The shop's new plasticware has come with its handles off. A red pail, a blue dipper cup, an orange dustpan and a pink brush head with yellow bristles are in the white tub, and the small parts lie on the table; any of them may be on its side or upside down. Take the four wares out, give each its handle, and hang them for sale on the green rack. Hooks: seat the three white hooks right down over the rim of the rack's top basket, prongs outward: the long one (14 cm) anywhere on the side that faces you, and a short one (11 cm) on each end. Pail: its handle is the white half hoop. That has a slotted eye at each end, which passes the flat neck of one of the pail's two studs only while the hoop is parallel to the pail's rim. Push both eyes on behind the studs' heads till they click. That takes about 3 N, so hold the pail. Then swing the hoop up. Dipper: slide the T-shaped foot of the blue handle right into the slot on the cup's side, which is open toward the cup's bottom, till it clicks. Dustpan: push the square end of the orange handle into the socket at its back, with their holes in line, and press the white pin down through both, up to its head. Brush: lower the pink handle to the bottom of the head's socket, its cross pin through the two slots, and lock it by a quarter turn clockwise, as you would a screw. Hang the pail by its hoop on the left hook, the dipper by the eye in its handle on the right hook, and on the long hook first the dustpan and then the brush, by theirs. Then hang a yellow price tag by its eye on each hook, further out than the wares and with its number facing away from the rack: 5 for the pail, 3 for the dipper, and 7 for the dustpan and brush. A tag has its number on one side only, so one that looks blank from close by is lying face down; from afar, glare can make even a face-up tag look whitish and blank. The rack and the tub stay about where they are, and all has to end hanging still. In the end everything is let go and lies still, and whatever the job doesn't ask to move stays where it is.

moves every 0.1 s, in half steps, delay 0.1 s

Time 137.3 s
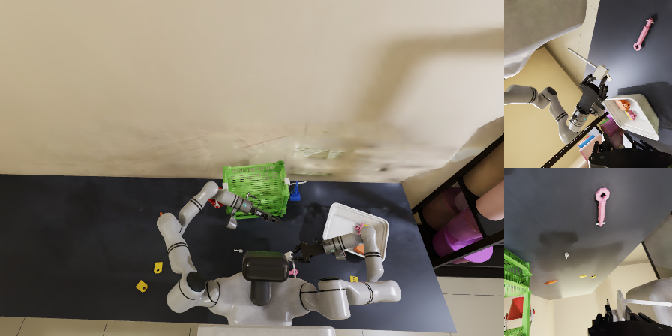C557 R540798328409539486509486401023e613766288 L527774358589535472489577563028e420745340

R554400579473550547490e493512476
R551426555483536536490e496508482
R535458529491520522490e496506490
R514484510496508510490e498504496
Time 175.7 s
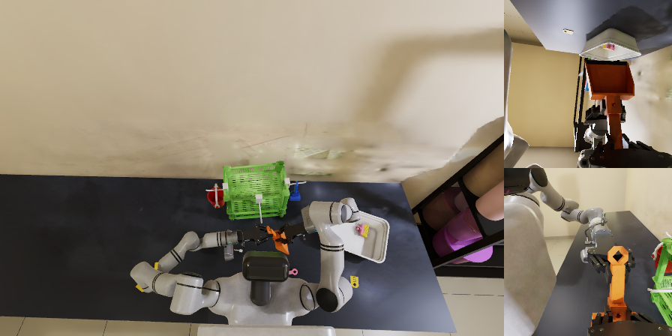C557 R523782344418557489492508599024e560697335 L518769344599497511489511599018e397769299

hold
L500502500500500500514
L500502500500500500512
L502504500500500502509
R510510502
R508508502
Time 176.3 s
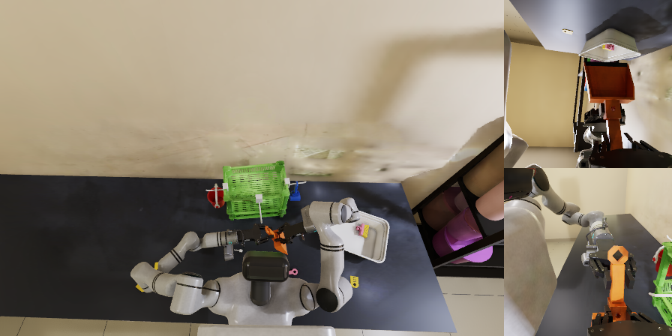C557 R522781343417555488491508599024e560697335 L518769345599498512489512599029e397769299

R504506500
R504506500
R504506500 L488500498
R504504500 L476500497
R504504500 L468502499
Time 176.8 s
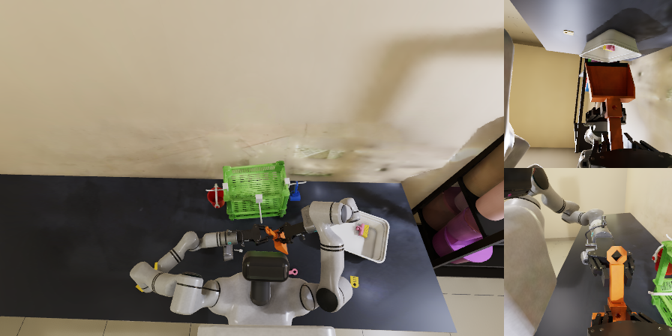C557 R522781344418555489492508599024e560697335 L516769344599498511489511599029e397768298

R504504500 L470504499
R504504500 L472502499
R504504500 L480502500
R504504500 L462468499
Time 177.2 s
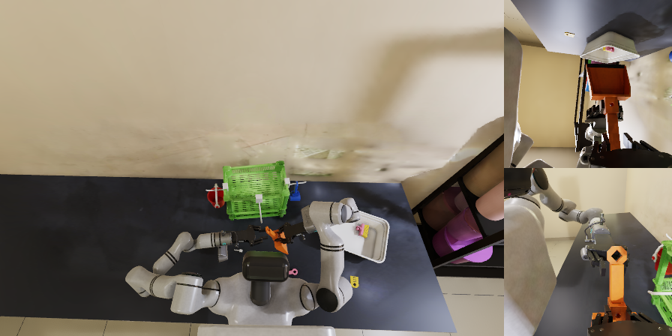C557 R522782344418556489492508599024e560697335 L511770343599498511489511599029e394766294

R504504500 L442434495
R502502500 L458456495
L486492498
hold
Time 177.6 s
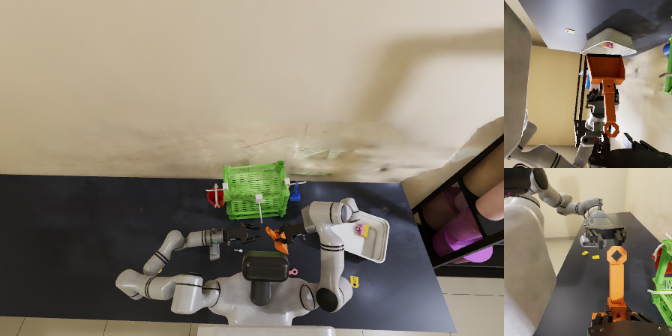C557 R522782344418556489492508599024e560697335 L504761343599498511489511599029e390760291

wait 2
R500502498e500502500
R500508498504494500490e502504502
R498518496508490502490e508510506
R498528494512486502490e512516510
R500534490516484504490e516520512
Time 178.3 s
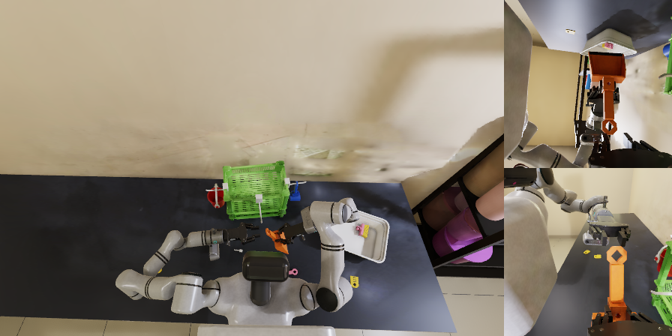C557 R522784343418556487486503599024e562698336 L503761343599498511489511599029e390760291

R498540490522480505490e520524512
R496546490524478505490e522528513
R494548492528476507490e524530513
R492550492532474509490e528534513
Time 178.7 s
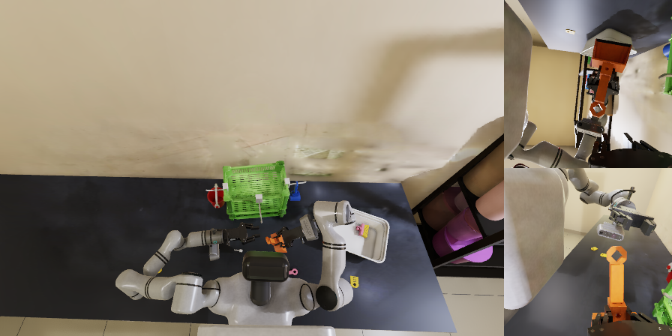C557 R521792342418555484471484594024e566703338 L503761343599498511489511599029e390760291

R490552492534474509490e530536511
R488552494536476509490e530538509
R486552498538476511490e532540507
R484550502542476511490e534544505
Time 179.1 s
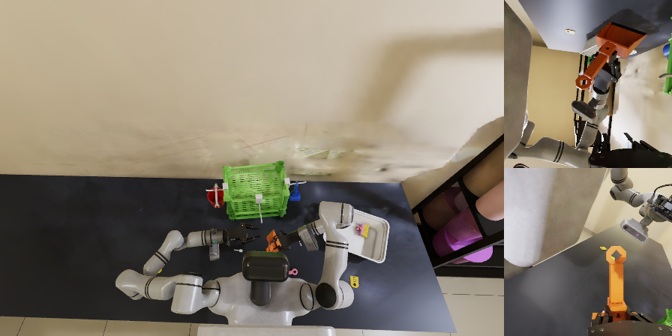C557 R519801341418554483457460581024e571709340 L503761343599498511489511599029e390760291

R484548506544478511490e534542503
R482546508542480511490e534542501
R484544512542482509490e534544499
R484538516542484509490e534540497
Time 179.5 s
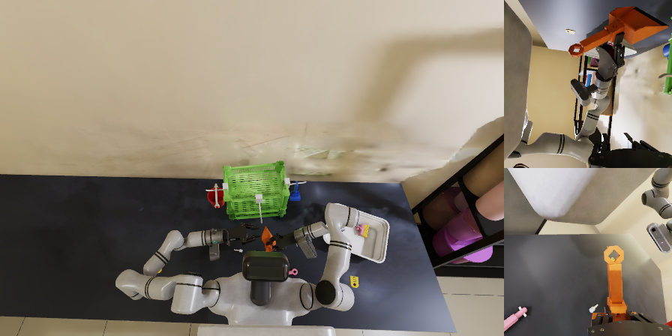C557 R515812343416552487449431551024e578718341 L503761343599498511489511599029e390760291

R486534520540488507490e532538495
R489532522538490505490e528536493
R491528524536492505490e526532493
R491524524532492503490e522530494
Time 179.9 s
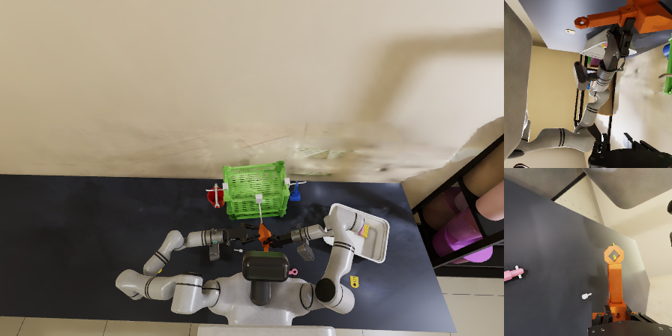C557 R512818348414551494449417522024e584725340 L503761343599498511489511599029e390760291

R494520520526494501490e520524494
R496514518522496501490e516520494
R498512512516498502490e512516496
R496506506508500502490e506510498
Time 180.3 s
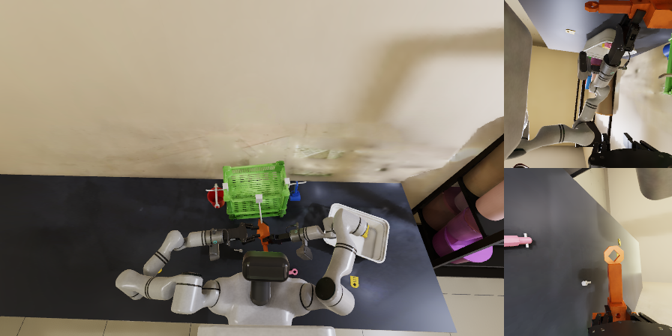C557 R511822352414550500450414503024e588729339 L503761343599498511489511599029e390760291

R498502502e502504500
hold
hold
hold
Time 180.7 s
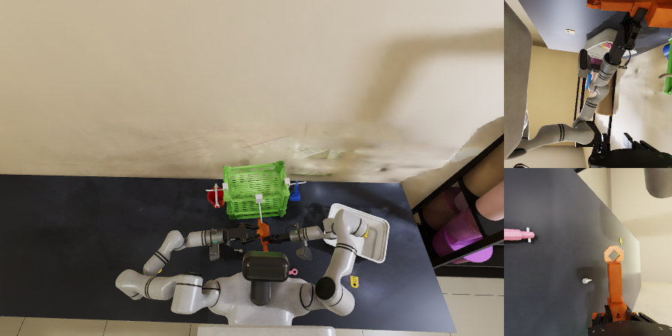C557 R511822352413550502450413501024e589730338 L503761343599498511489511599029e390760292

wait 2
L504506494502502502500e502502504
L518518480510510508500e502500520
L535536459520522518500e507498544
L545554443531534525500e511494566
L546574433541542533500e518490584
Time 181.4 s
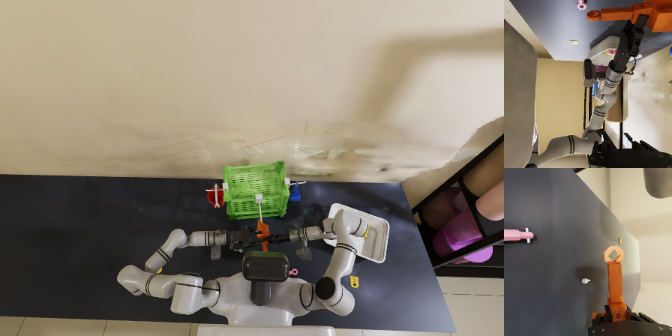C557 R511822352413550502450413502024e589730338 L508767337600506501499501600029e391759297

L538590433551548537500e526482593
L527604441559552541500e534474599
L511612460565554543500e542466601
L498612484569554542500e550458599
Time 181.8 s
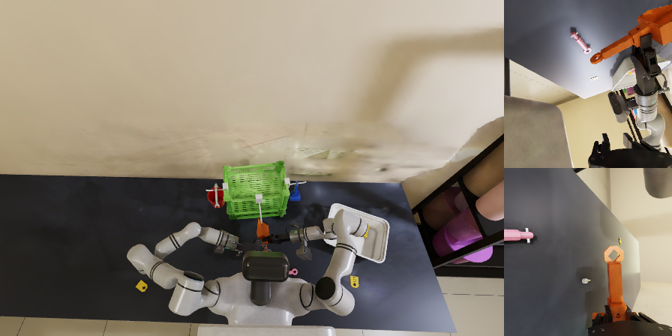C557 R511822352413550502450413502024e589730338 L514784326592533479530474592029e395756312

L486604512571552542500e556452591
L479590536571548538500e560448581
L477570557567544534500e558446567
L480552568561538531500e555448555
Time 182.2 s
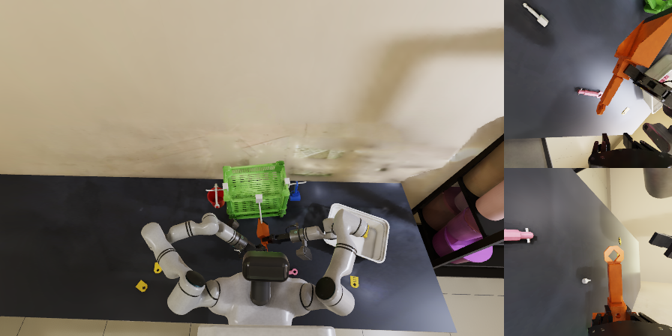C557 R511822352413550502450413502024e589731338 L511805327568569475569452555029e406747331

L488532568553532525500e549456543
L491518556540524517500e539466529
L497508534524514509500e522480515
L498502514510506504500e510490508
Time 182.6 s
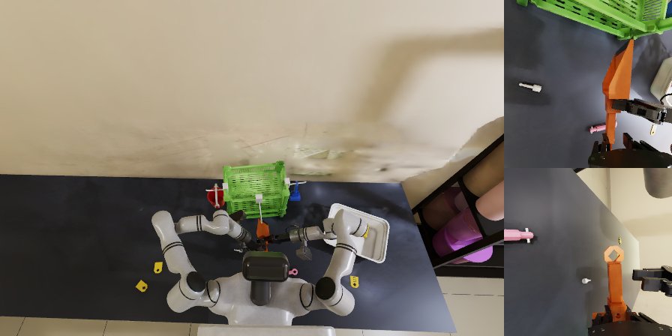C557 R511822352413550502450413502024e589731338 L508813340549587492586453518029e415738340

hold
hold
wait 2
L506508500
L510516498
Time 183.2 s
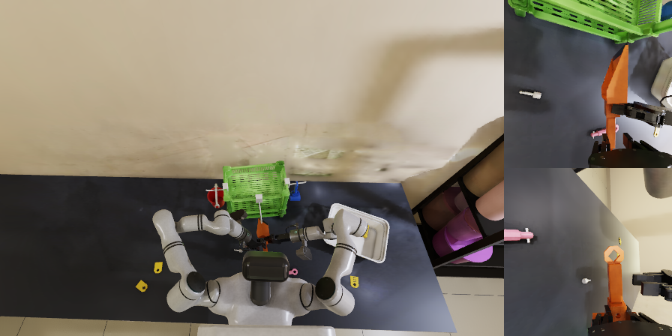C557 R511822352413550502450413502024e589731338 L508814341548587494587453515029e416737340

L512518498
L512516498
L508510498
L506508498
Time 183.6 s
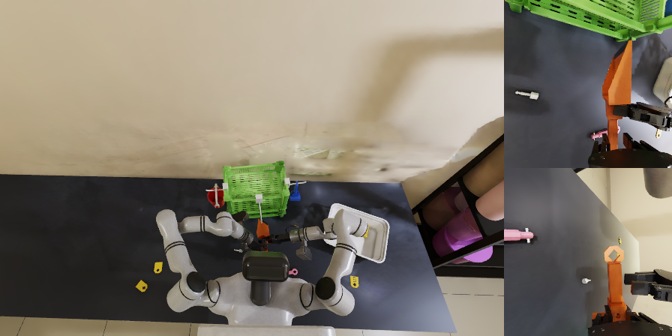C557 R511822352413550502450413502024e589731338 L510817341548588494587453515029e418739341

L506510500
L508512500
L508512500
L506510500
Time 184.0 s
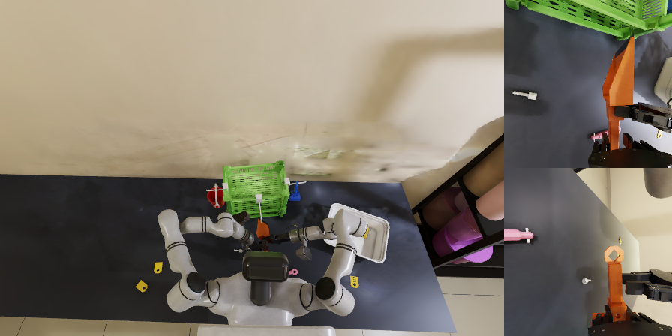C557 R511822352413550502450413502024e589731338 L511819341548588494587453515029e419740341

L506510500
L506510500
L506510498
L506510500
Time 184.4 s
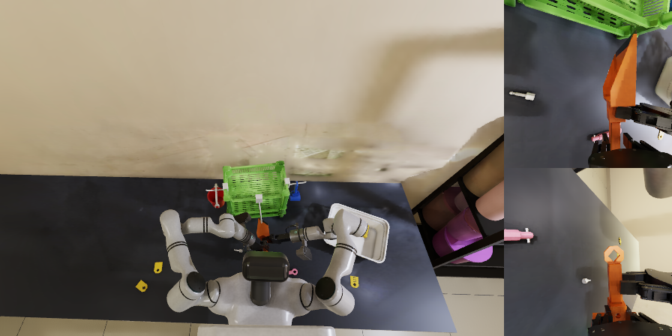C557 R511822352413550502450413502024e589731338 L512820341548588494587453514029e420742341

L506510500
L506510500
L506510500
L504506500
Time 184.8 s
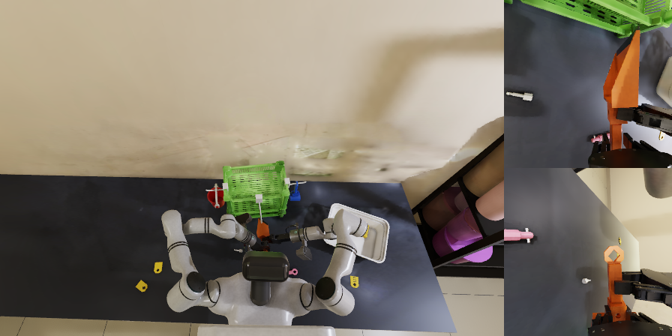C557 R511822352413550502450413502024e589731338 L513822341548588494587453514029e421743342

L504506498
L504508500
L502508500
L502504500502500500472
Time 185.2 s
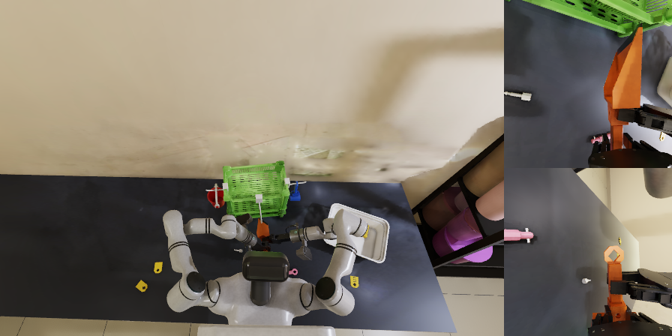C557 R511822352413550502450413502024e589731338 L513823340548587494587453515029e422744342

L500502500502500500471
L502500498500500500483
L500502498498500500486
L500502498498500500486
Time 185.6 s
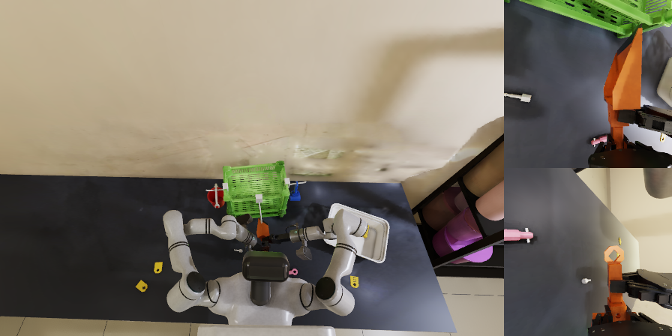C557 R511822352413550502450413501024e589731338 L513823341548588495587453514015e422744342

L500500498500500500486
hold
hold
hold
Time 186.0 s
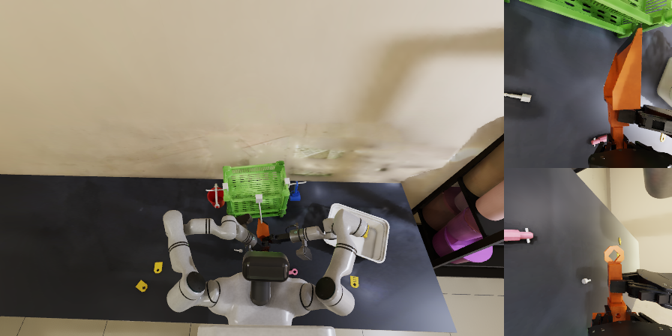C557 R511822352413550502450413501024e589730338 L513823341548588495587453514015e422744342

hold
R500500500500500498514
R500500500500500498513
R500500502500500500511
hold
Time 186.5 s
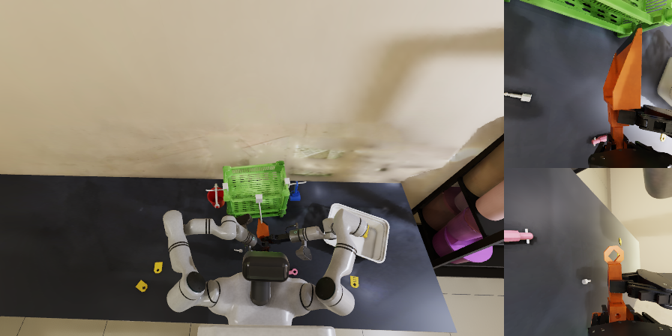C557 R511822352413550501450413502034e588730338 L513823340548588495587453514015e422744342

hold
hold
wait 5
R528486503e512486494
R586452508502500500500e538458479
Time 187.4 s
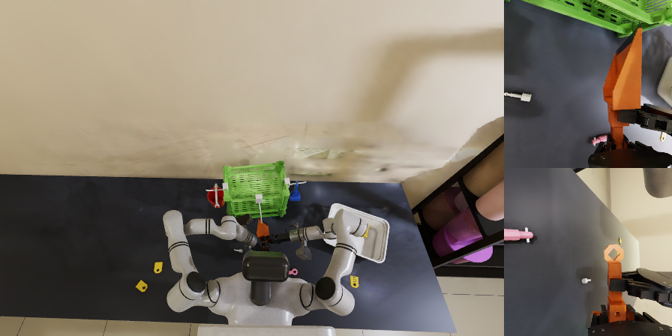C557 R511822353413550502450413502035e588730338 L513823340548588495587453514015e422744342

R636426507e555434463
R620432499e547442463
R558466499e522470480
R512490502
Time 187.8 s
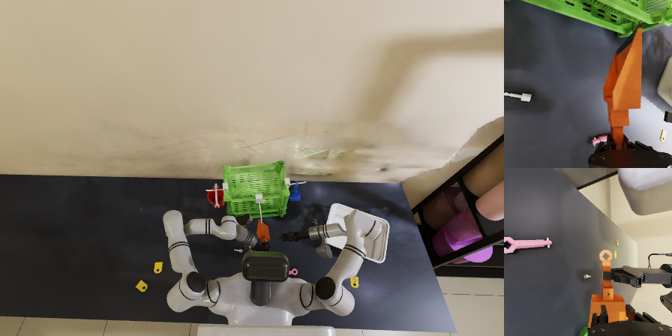C557 R532811352413550501450413501035e597721333 L513823340548588495587453514015e422744342

hold
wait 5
L474514503496494510490e500494502
L406544510487480536490e504476506
L324560518481464564490e506452512
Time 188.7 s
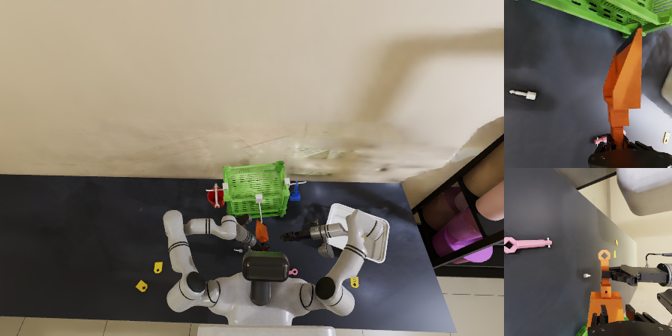C557 R532810352413550502450413501035e597720332 L509826340543590493589459519015e422742342

L285542525482454578490e508440512
L298510523488454572490e510442510
L366490517495468548490e506458506
L444490509500488520490e502480502
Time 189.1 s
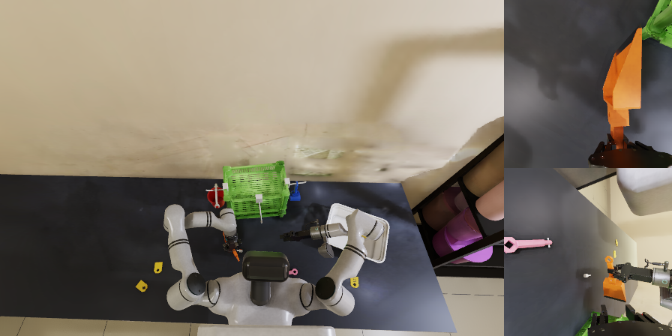C557 R532810352413550502450413501035e597720332 L473833343502599488588504548015e424734344

L488496504
hold
L496498502
L498498502
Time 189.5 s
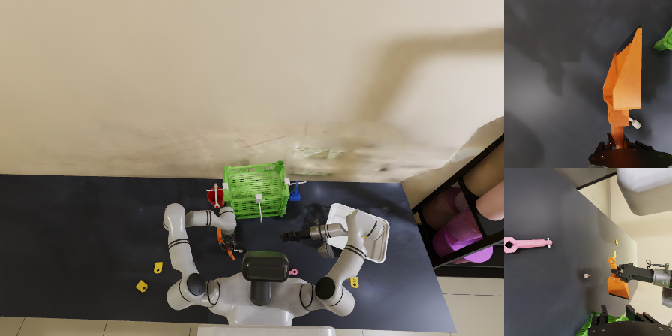C557 R532810352413550502450413501035e597720332 L467832344494599488584512552015e424732344

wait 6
R500502502496500500500e498502502
R494512504490506500500e494512506
R484526502482510502500e490524510
R478540502472516503500e486540514
R470550503464522505500e484550514
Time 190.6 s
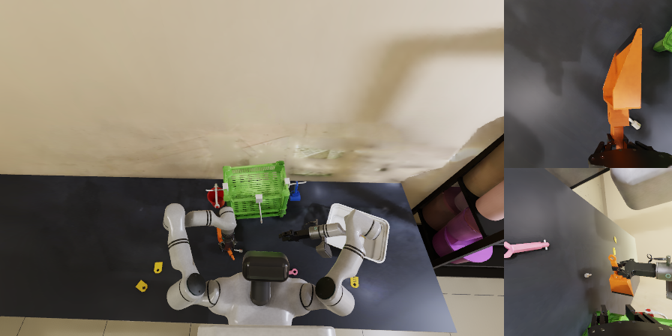C557 R531812353413550502451413509035e596722333 L466832344494599488584512552015e424731344

R462558503458526505500e480560514
R454566499452528507500e476570513
R446568497448530509500e472576511
R440572489446532509500e468580505
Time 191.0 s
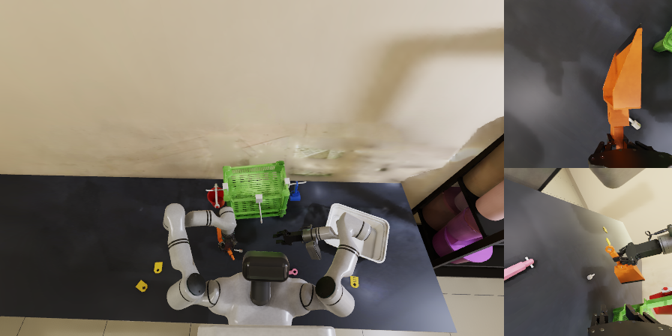C557 R525823355412548505458420543035e592733336 L466832344494599488584512552015e424731344

R434570488444534511500e464580501
R430566484442534513500e462582495
R428562480444532513500e462580489
R425556476446530513500e462574485
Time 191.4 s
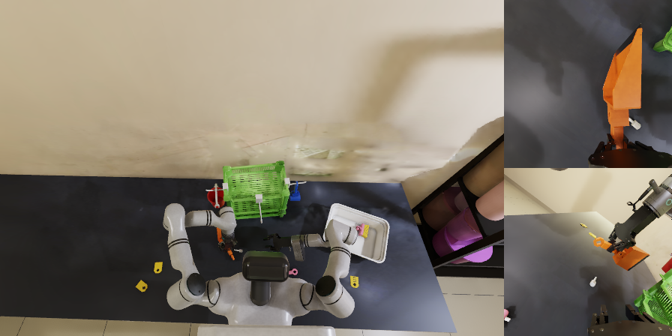C557 R511838354410543509483447583035e585751336 L466832344494599488584512552015e424731344

R427546476448528515500e462568481
R433538476454526515500e462562479
R439532477460522513500e466552479
R450526479466518511500e472540481
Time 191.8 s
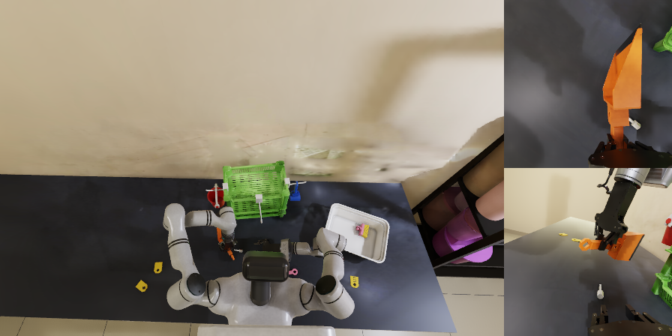C557 R498847351409539513505479598035e578763333 L466832344494599488584512552015e424731344

R460516485476514509500e478530485
R474508489484508506500e486518490
R488504494494504502500e494508494
R496502498
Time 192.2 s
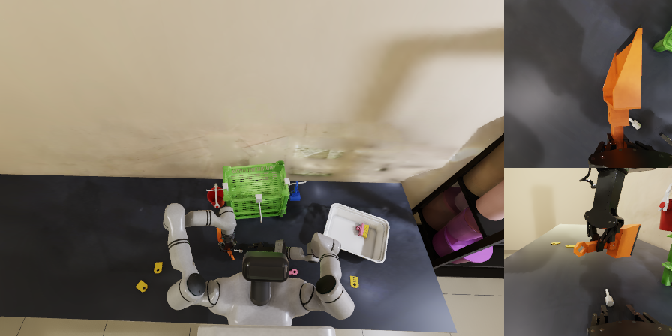C557 R492850348408537515514494599035e574768330 L466832344494599488584512552015e424731344

hold
hold
hold
R488504502496500502500
R478510502494500504500
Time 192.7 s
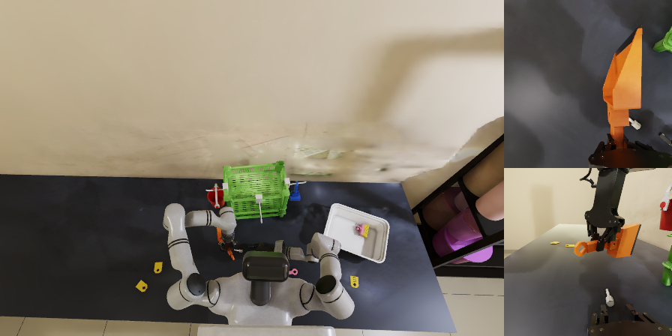C557 R492850348408537515514494599035e574768330 L466832344494599488584512552015e424731344

R470510497
R474510495496498502500
R474510499
R472510499
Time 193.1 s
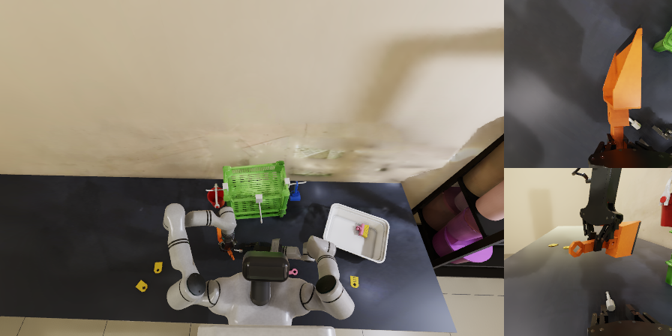C557 R487852350408535515515497599035e570771329 L466832344494599488584512552015e424731344

R470510497
R476508497
R482506496
R486506496
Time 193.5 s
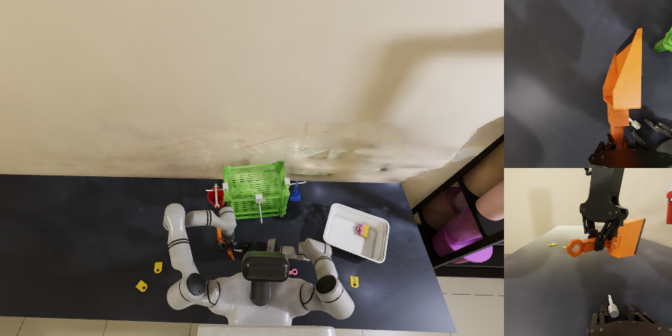C557 R482854350408535514514497599035e566774327 L466832344494599488584512552015e424731344

R488506496500498500487
R490504496500498500487
R494502496500498500486
R496502496500500500492
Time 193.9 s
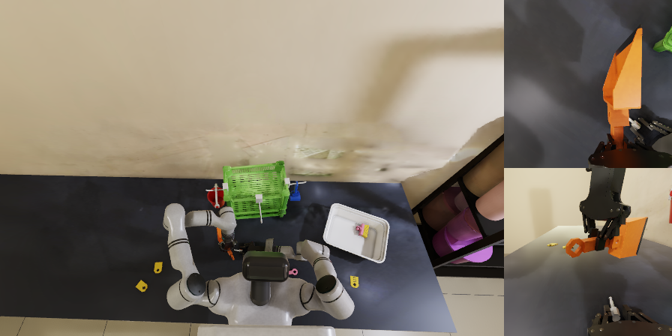C557 R480855350408535514514497599023e564775326 L466832344494599488584512552015e424731344

R498502496500500500478e506506494
R498502496498500502481e506506494
R502502498500500500487
R500502496500500500487
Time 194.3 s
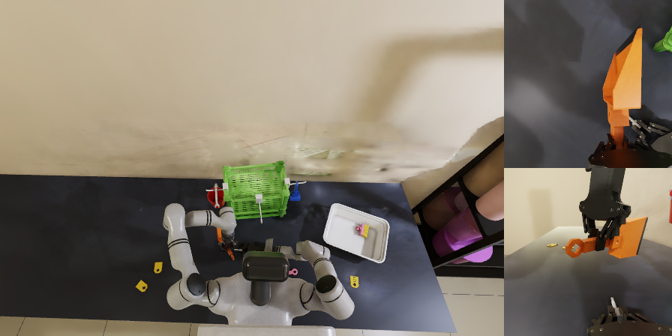C557 R480855350407535514514498599013e564776325 L466832344494599488584512552015e424731344

R500502498500498500487
R502486500
R498472494
R502450504
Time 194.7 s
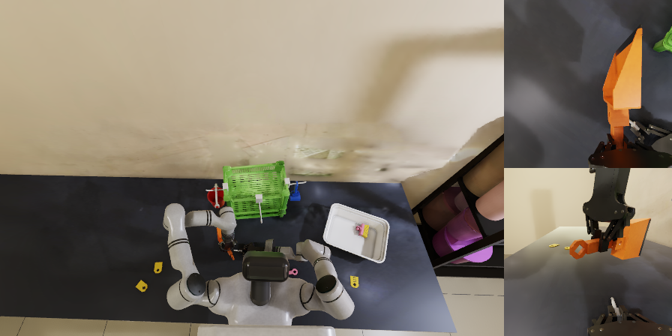C557 R479853349407535513513498599013e565774327 L466832344494599488584512552015e424731344

R504438508
R504432510
R506432510
R506460508
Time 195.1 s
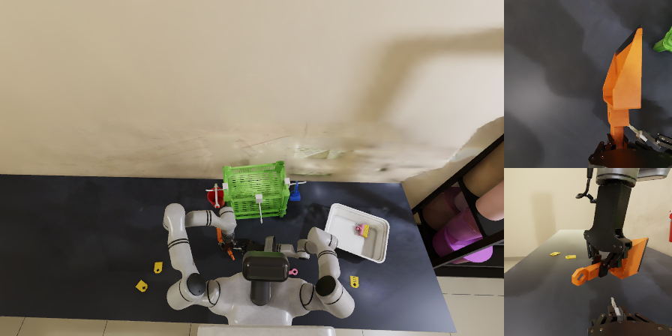C557 R479841349407534513513498599013e570763334 L466832344494599488584512552015e424731344

R504486508
hold
hold
hold
